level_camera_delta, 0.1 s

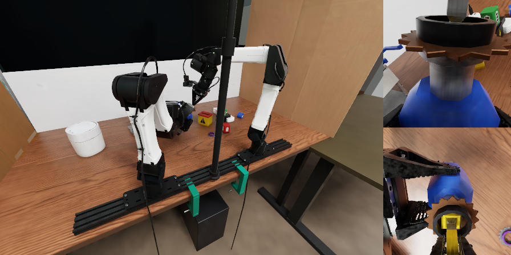R 14 293 733, -43 90 -2, 35 19 92, 8. L -26 372 731, 38 21 90, 81 40 -43, 54. Camera 528, 0 51 86, 100 0 0

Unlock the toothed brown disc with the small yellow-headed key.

R501500501499502499492 L500500500500500500487
